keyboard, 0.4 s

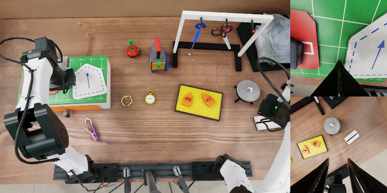R 406 663 174, 19 94 28, 85 -1 -53, 42. L -312 782 304, 0 100 3, 98 0 17, 0. Camera 903, 0 95 32, 100 0 0

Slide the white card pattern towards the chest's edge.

L> d16 r1 w1 q1
